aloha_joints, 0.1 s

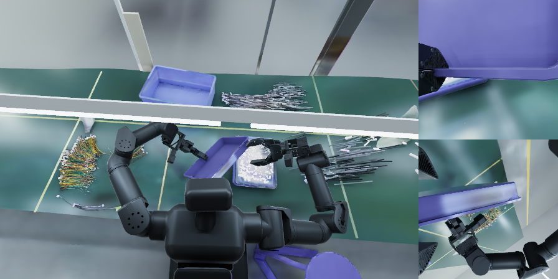R joints -8 -60 -3 -109 -32 -32 81, 353 -175 401, -2 92 -39, 61 32 73, 85. L joints -97 33 -118 -73 -55 -54 33, 413 33 189, -24 -79 -56, 31 48 -82, 4. Camera -110 -24 1345, 49 3 -87, 5 -100 -1
[-1.688, 0.582, -2.065, -1.272, -0.960, -0.942, 0.579, 0.04, -0.141, -1.048, -0.054, -1.903, -0.565, -0.552, 1.418, 0.79]

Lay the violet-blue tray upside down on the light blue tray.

[-1.670, 0.506, -2.062, -1.180, -1.018, -0.966, 0.709, 0.00, -0.239, -1.041, 0.014, -1.895, -0.581, -0.564, 1.475, 0.78]
